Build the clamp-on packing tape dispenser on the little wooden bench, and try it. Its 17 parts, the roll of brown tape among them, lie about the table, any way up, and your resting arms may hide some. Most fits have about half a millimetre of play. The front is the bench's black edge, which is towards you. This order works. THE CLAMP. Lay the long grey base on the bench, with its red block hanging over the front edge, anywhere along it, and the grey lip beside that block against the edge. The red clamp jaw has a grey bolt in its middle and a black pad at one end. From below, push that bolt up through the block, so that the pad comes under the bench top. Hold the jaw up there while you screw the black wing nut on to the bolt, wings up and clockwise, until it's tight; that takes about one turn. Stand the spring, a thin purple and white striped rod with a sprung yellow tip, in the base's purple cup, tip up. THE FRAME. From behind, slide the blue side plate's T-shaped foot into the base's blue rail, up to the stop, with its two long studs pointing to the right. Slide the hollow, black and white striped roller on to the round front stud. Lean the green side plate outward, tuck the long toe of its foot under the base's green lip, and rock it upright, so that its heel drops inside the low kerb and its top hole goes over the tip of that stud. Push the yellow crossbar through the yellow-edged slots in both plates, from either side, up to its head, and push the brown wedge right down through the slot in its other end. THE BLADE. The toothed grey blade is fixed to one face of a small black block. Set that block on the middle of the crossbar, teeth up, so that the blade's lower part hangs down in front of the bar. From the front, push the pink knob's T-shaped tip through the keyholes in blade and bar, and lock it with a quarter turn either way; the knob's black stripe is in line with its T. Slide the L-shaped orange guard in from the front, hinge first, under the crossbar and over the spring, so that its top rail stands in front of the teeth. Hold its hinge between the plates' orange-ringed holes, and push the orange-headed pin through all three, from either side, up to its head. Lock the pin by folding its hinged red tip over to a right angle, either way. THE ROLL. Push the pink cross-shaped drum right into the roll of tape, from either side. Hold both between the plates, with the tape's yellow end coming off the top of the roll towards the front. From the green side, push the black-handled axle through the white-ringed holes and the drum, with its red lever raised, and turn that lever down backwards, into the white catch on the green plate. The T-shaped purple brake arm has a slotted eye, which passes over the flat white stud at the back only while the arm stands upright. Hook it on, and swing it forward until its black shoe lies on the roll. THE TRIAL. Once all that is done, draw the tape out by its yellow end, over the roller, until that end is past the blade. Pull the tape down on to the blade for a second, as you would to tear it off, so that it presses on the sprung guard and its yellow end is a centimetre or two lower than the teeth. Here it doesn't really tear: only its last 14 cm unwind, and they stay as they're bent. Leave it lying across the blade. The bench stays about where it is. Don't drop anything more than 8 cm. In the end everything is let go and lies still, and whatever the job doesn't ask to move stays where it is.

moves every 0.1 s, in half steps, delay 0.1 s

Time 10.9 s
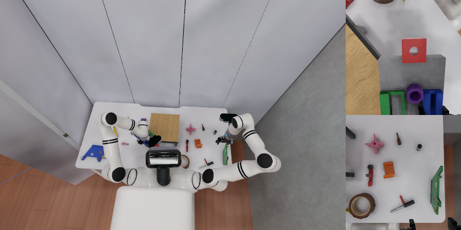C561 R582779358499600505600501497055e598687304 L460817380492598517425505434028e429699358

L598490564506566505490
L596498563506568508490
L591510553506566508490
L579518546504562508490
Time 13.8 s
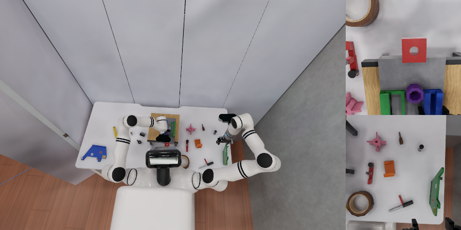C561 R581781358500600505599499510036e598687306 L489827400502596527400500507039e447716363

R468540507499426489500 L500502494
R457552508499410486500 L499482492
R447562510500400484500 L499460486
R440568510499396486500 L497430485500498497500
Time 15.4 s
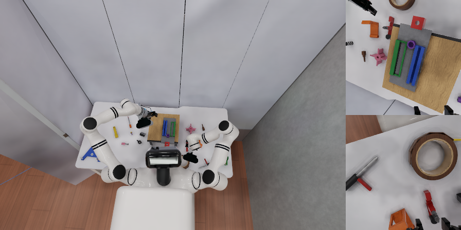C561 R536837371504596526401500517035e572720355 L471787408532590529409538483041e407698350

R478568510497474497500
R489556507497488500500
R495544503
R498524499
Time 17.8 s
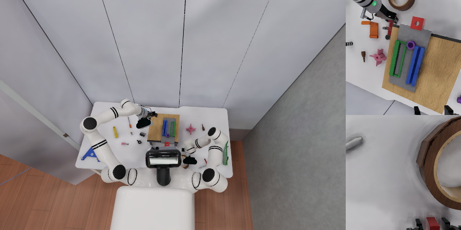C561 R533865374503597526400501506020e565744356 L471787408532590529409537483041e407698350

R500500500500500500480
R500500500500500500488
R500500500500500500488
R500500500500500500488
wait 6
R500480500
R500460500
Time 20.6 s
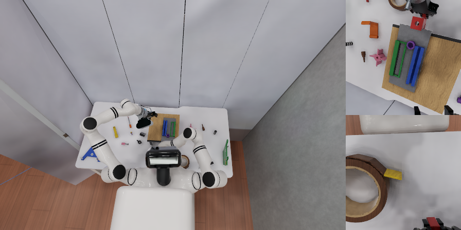C561 R494855366502597525400500507014e530737355 L471787408532590529409537483041e407698350

hold
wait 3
R499492502
R497486500497498503490
R499490502
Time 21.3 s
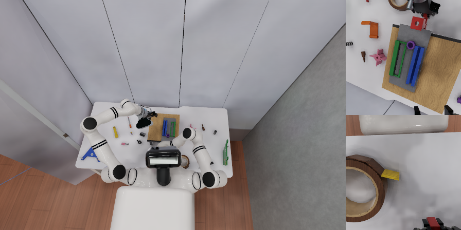C561 R493854366501597524400500505014e530737355 L471787408532590529409537483041e407698350

R502494501
R501496498
R501492498
R500490500
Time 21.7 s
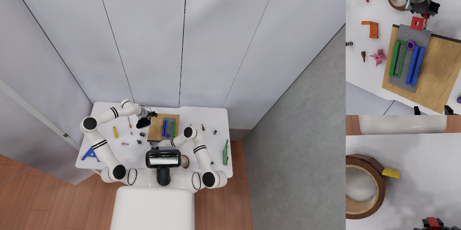C561 R494852366501597524400499506014e531735356 L471787408532590529409537483041e407698350

R500486500
R500484500
R502484501
R502484501
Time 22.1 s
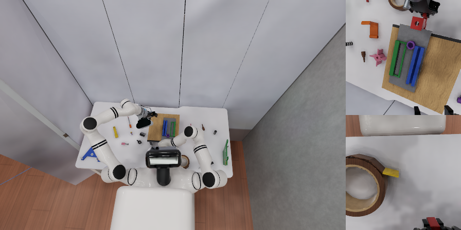C561 R493850366501597524400499506014e531733356 L471787408532590529409537483041e407698350

R502484501
R500486500
R499488502
R499492502
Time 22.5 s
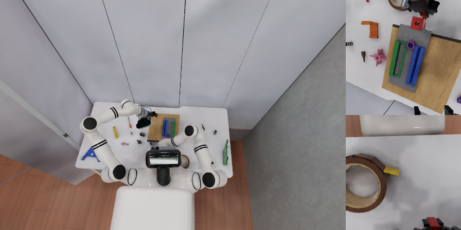C561 R493847366501597524400499506014e531731356 L471787408532590529409537483041e407698350

R500496500
R503496500
R503496500
R502496501
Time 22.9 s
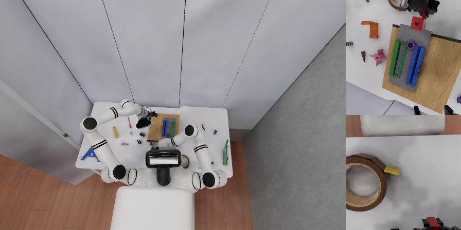C561 R494847366501597524400499506014e531731356 L471787408532590529409537483041e407698350

R503496500
R500494500
R497494500
R498496499
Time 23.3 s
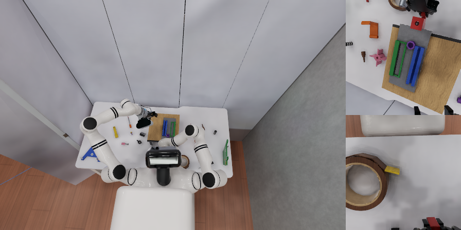C561 R493846366501597524400499506014e532730356 L471787408532590529409537483041e407698350

R502496501
R502494501
R502494501
R500494500
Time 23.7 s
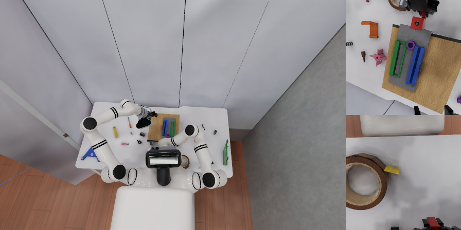C561 R494845366501597524400499506014e532729356 L471787408532590529409537483041e407698350

R500494500
R500490500
R502486501
R502484501
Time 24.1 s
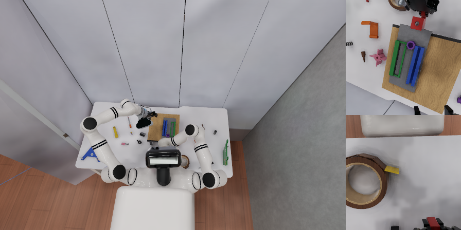C561 R494843366501597524400499506014e532728356 L471787408532590529409537483041e407698350

R500482503
R500486503
R500492503
R502496501
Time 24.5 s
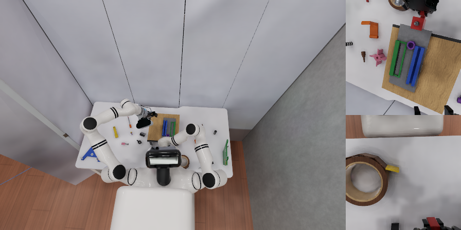C561 R494841366501597523400499506014e532726356 L471787408532590529409537483041e407698350

hold
hold
hold
L497504500492484501484
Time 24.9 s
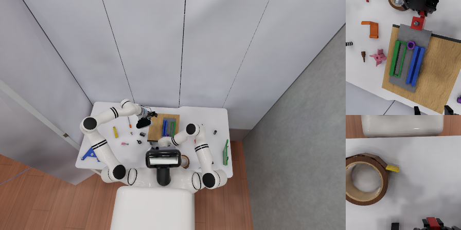C561 R494841366501597524400499506014e533726357 L471787408532590529409537483041e408698350

L493508499484470500484
L493512499476452501490
L487518497467436501500
L488524495466422503500
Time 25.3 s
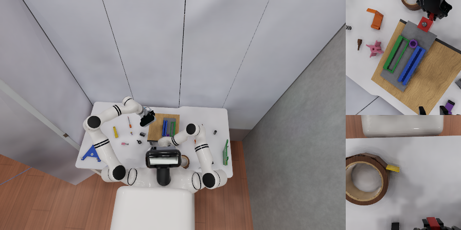C561 R494841366501597524400499506014e533726357 L467790407522595522422530445026e414698353

L484530492464408506500
L485530490467406509500
L483532489470406508500
L482536487473404511500
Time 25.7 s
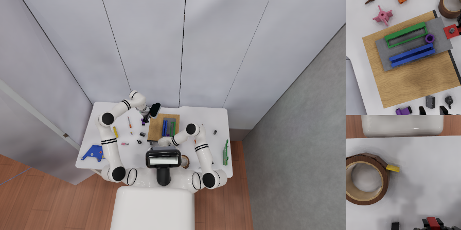C561 R494841366501597524400499506014e533726357 L461797406504600505491506401026e428703359

L479538488476402514500
L480540486482402516500
L477542484484398516500
L474546484488398514500
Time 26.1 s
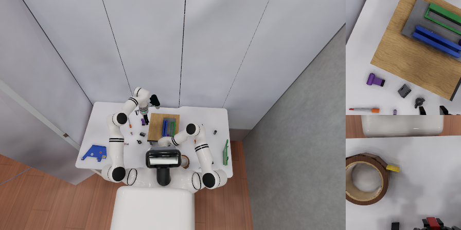C561 R494841366501597524400499506014e533726357 L455805404495600492565497424026e437712363

L469550484493398515500
L467554483497396513500
L464556483498396512500
L459558484502398507500
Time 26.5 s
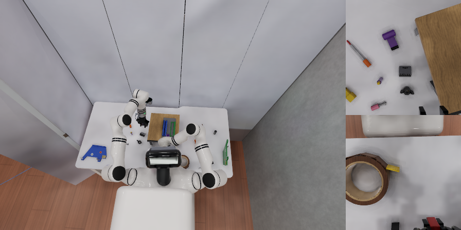C561 R494841366501597524400499506014e533726357 L448815401495599486600505494026e435718364

L457562482506396505500
L451564480507398501500
L449568480508400496500
L451568475506410492500
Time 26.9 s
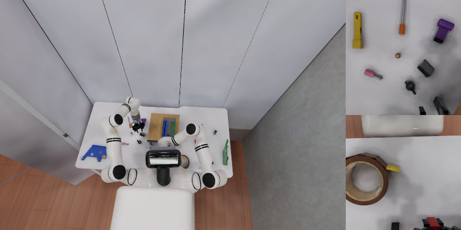C561 R494841366501597524400499506014e533726357 L440828397503599489581504559026e425718363

L457564474503420490500
L471560481501442493500
L485562487501464496500
L502554491500484497500
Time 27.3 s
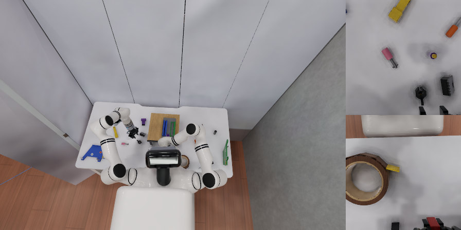C561 R494841366501597524400499506014e533726357 L434842393512599494547499588026e415721362

L505546488
L504524498
L503510500
L500502503
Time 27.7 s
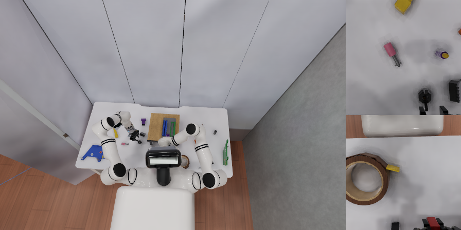C561 R494841366501597524400499506014e533726357 L434846392512599494547500589026e415725362

hold
hold
L499520504
L495538506
L493554502
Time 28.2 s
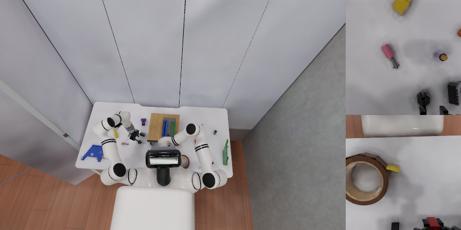C561 R494841366501597524400499506014e533726357 L434849393512599495547499588026e416729362

L493564499
L500556494
L506542490
L508526494
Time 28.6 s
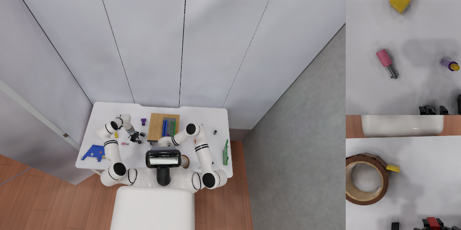C561 R494841366501597524400499506014e533726357 L433860394512599494547500589026e417739362

L504520495
L503510497
L503504497
hold
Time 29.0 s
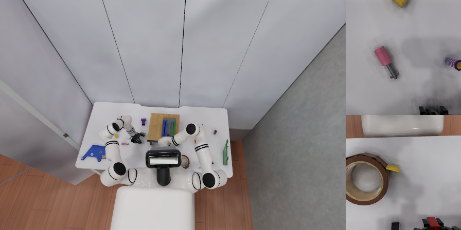C561 R494841366501597524400499506014e533726357 L433862393512599494547500588026e418741362

hold
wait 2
L500500500500498500474
L500500500500498500474
L500500500500500500487
